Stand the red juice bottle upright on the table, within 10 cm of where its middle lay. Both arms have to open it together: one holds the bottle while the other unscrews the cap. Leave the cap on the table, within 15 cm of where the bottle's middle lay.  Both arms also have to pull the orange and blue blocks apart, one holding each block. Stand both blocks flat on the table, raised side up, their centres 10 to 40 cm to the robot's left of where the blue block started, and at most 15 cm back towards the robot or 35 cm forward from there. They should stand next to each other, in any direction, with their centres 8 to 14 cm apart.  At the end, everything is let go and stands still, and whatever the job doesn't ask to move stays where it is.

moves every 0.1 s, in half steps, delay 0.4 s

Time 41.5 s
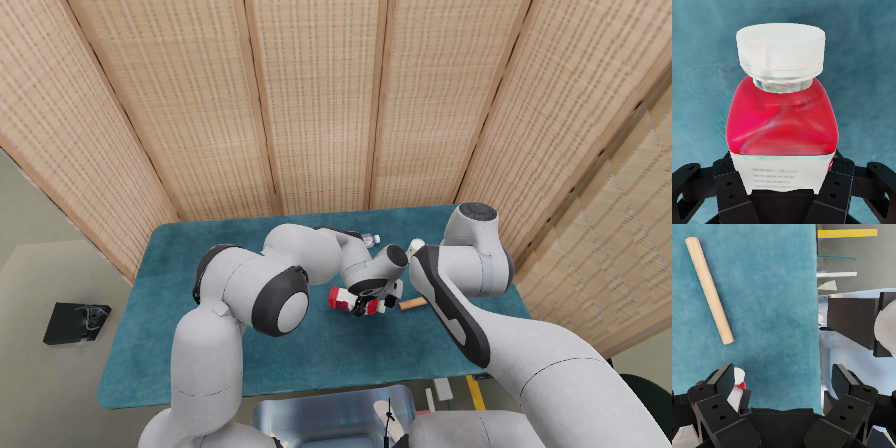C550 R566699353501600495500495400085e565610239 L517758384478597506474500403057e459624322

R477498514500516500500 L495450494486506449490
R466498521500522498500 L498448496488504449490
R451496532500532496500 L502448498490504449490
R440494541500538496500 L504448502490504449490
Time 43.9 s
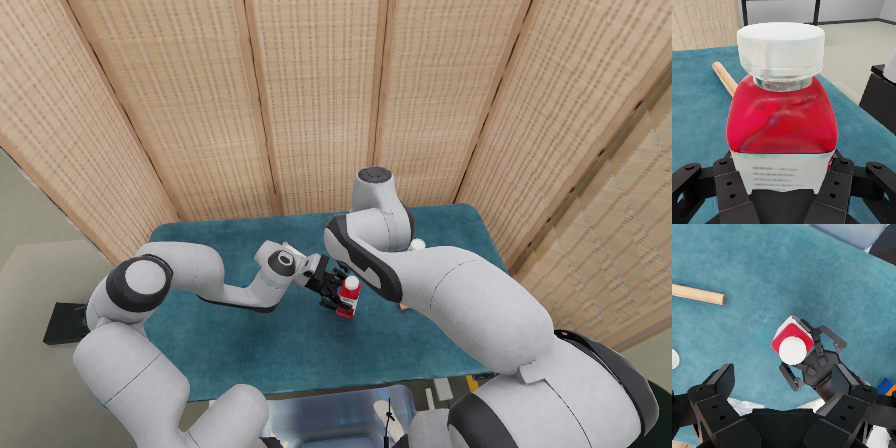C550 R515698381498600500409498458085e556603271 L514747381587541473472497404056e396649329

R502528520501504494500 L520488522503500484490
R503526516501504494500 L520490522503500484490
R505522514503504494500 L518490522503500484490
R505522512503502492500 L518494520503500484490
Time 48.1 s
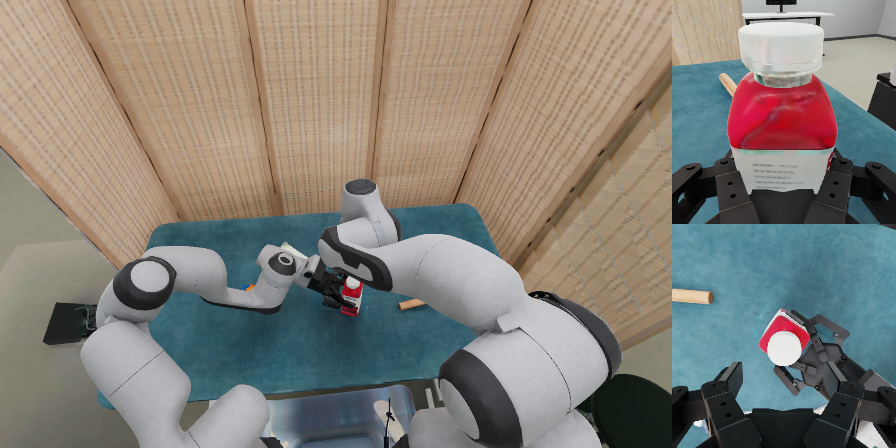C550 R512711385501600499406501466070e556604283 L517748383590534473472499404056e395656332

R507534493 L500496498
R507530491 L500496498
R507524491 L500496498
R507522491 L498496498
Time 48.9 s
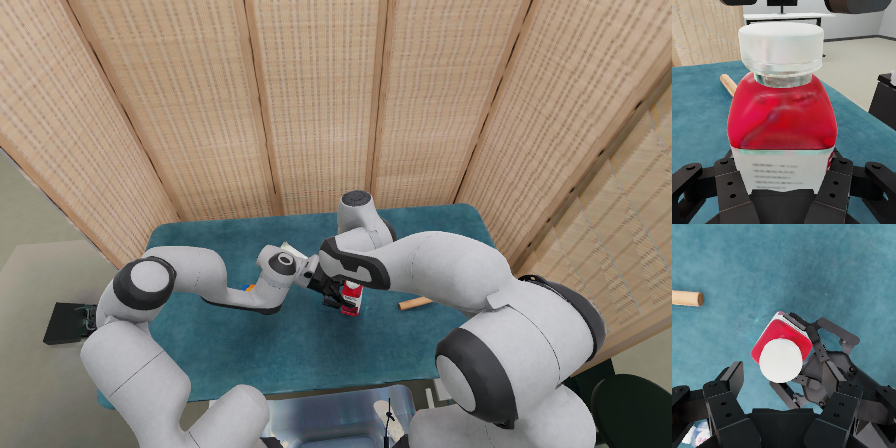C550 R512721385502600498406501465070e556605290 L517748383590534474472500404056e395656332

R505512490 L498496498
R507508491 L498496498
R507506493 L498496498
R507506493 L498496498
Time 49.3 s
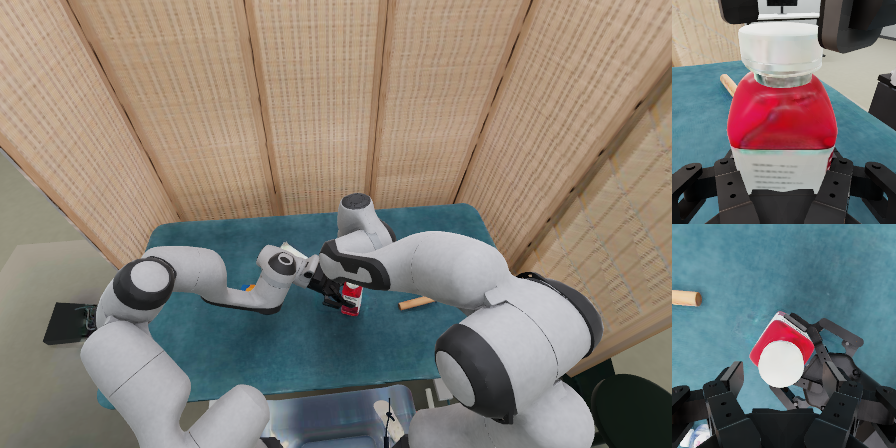C550 R512724385502600498406501465070e556605291 L517748383590534474472500404056e395656332

R507506493 L498496498
R507506491 L498496498
R507506491 L498496498
R507504493 L496496498
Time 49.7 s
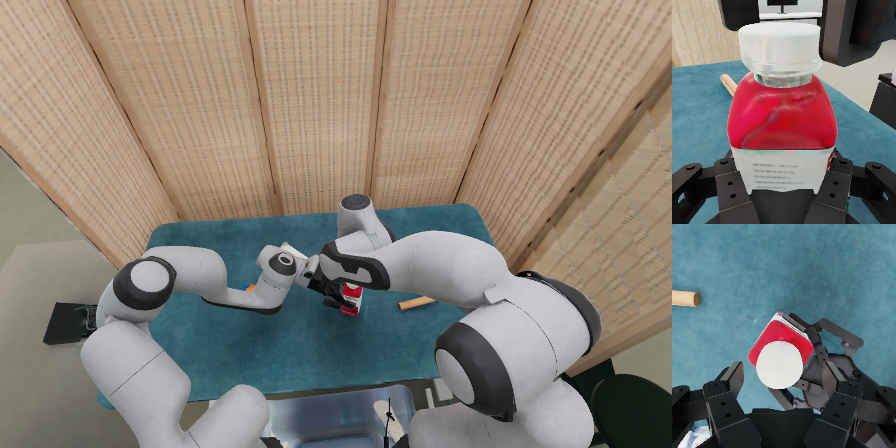C550 R512724385502600498406501465070e556605291 L517748383590534474472500404056e395656332

R507502493 L496496498
R506502495 L496496498
R506502495 L496496498
R506502495 L496496498
R507502493 L496496498
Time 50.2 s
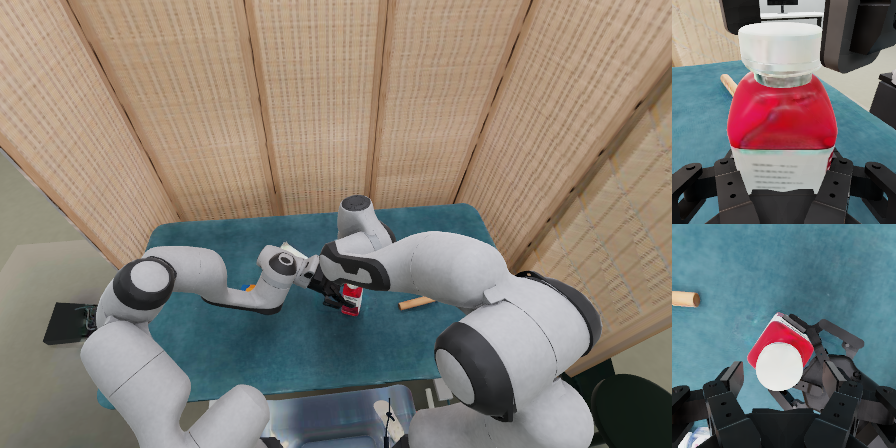C550 R512725385502600498406501465070e556605291 L517748383590534474472500404056e395656332

R507502493 L496496498
R505500494 L496496498
R505500494 L496496498
R505498494 L498496498
R505498494 L498496500
R505498494 L500496500
R505498494 L502496502
R505498494 L502496502
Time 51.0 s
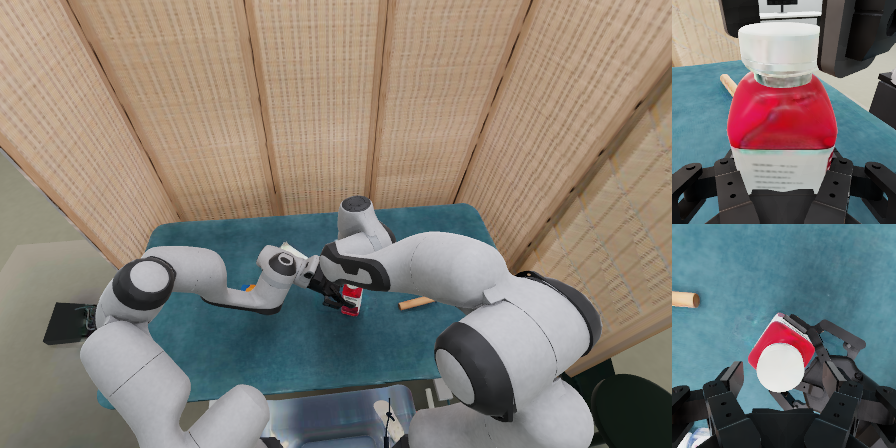C550 R512725385502600498406501465070e556605291 L517748383590535474472500404056e395655332

R505498494 L502496502
R504498496 L502496502
R504496496500500498460 L502496502
R504494496500500498460 L502496502
R504494498500500498460 L502496502
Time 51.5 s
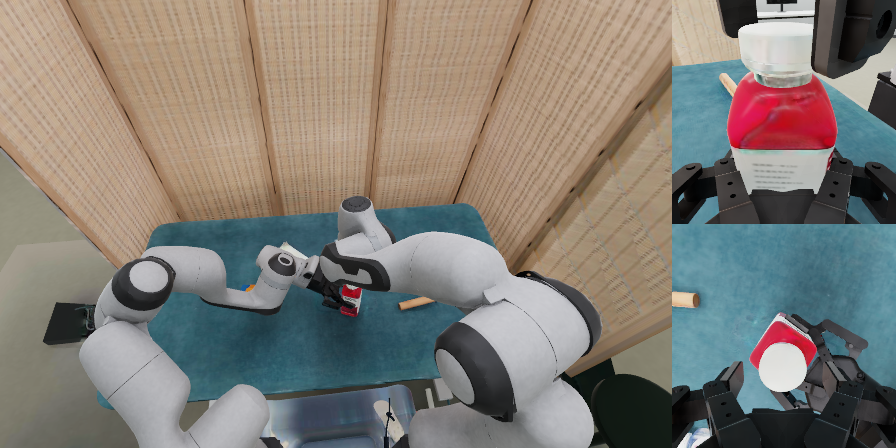C550 R512725384502600498406501465070e556605291 L517748383590535474472500404056e395655332

R502494498500500498460 L502496502
R502494498500500498460 L502496502
R502494496500500498461 L502496502
R502494496500500498461 L502496502
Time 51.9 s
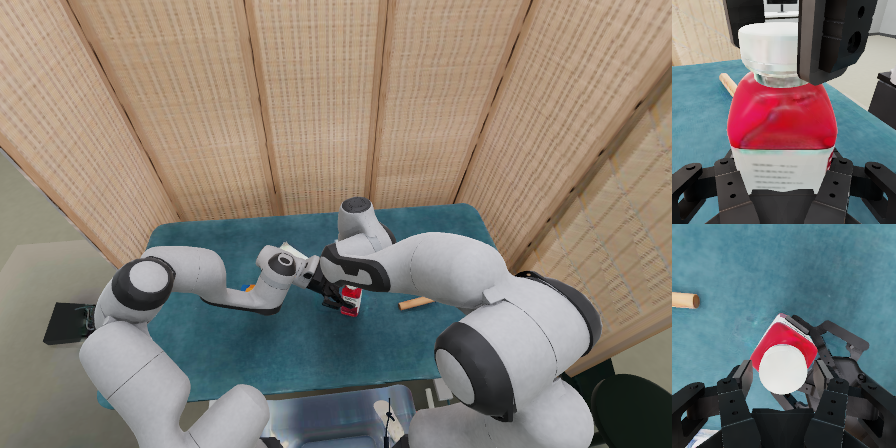C550 R512725384502600498406501465040e556605291 L517748383590535474472500404056e395655332

R502494496500500498461 L502496502
R502494496 L502496502
R502496496 L502496500
R502496496
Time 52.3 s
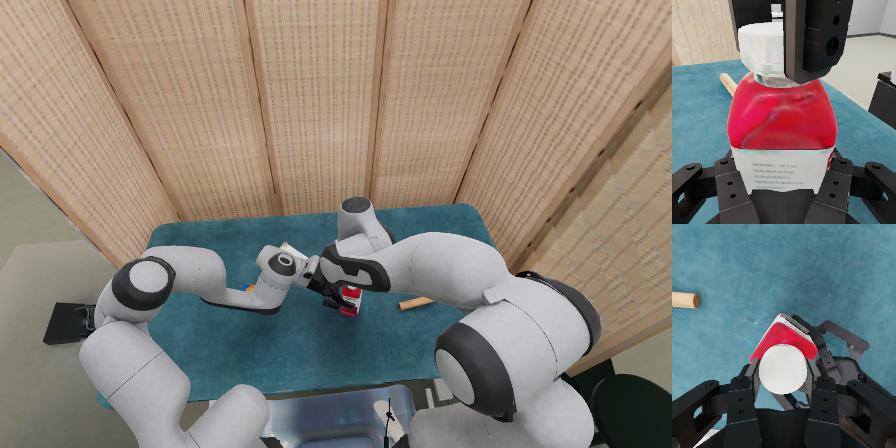C550 R512725384503600499406502466039e556605291 L517747383590535474472501404056e395655332

R502498496
R502498496498492500490
R502498496498484500490
R502498496498468500490
R500498496498452500490
R502498496496442500490
R502500496496436500490
R502500496496426502490
R502500496496420502490
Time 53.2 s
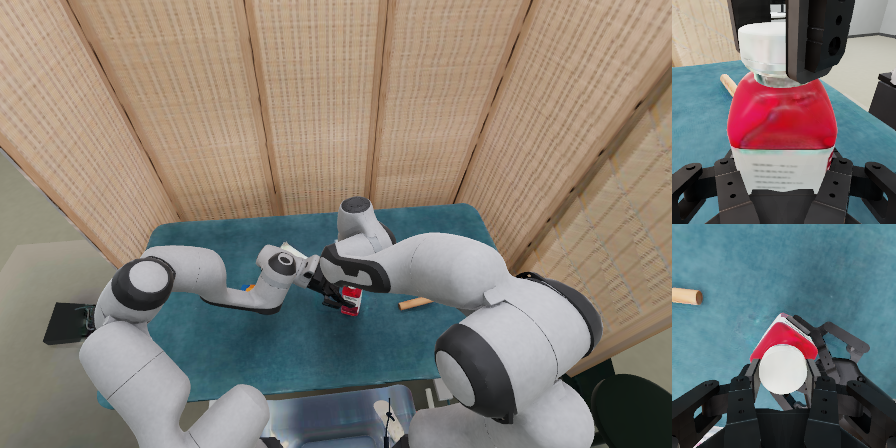C550 R512725384503600499409502458039e556605291 L517747383590535474472500404056e395655331

R502500496496408502490
R504500496494400501490
R504500498494386501490
R504500498494376501490
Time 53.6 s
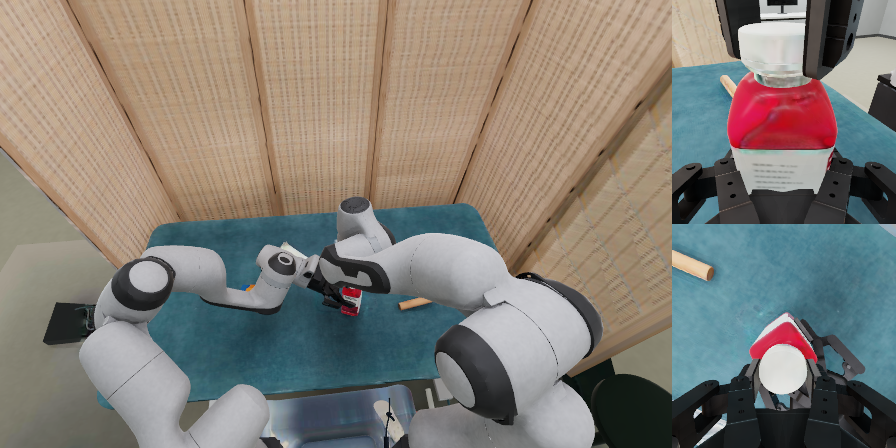C550 R512725384503600499428502430039e556605291 L517747383590534474472500404056e395655331

R504500498494370501490
R504500498494368501490
R504500500494368501490
R506500501494368501490
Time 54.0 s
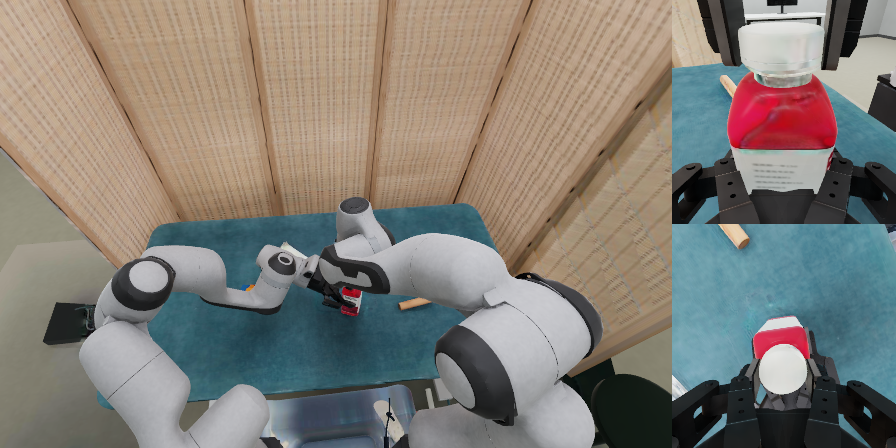C550 R512725384503600499475500403039e556605290 L517747383590534474472500404056e395655331

R506500501494368501490
R506502501494366501490
R506506501494380501490 L504498498
R506508501494392501490 L504498498
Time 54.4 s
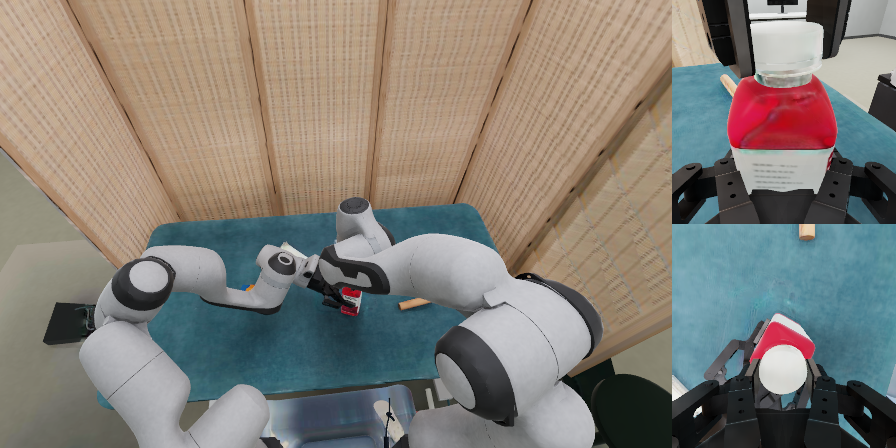C550 R512724384503600499541498409039e556605290 L517747383590534474472500404056e395655332

R506502501494426501490 L504498498
R504494500494452501490 L504498496
R504480500496466502490 L504498496
R504464500496470502490 L504498496
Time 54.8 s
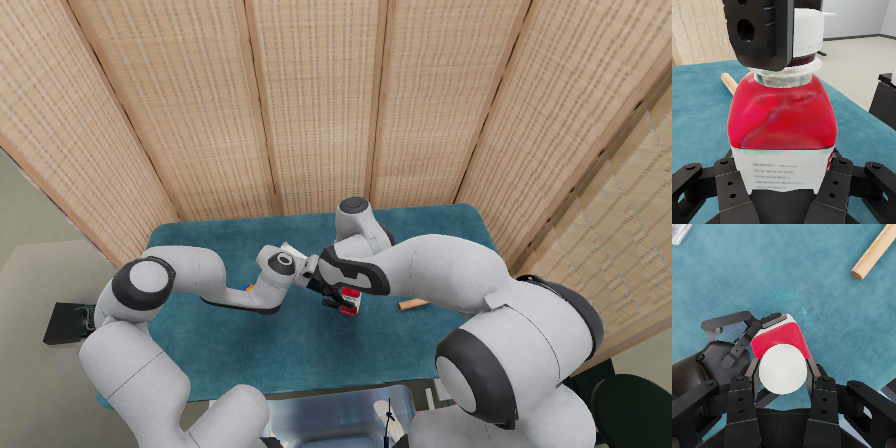C550 R512724384504600500586497450039e556605289 L516748383590535474473500404056e395655332

R502452502496470502490
R498442504496472504490 L498506498
R495444506496476504490 L496510500
R494450503495480506490 L494512501
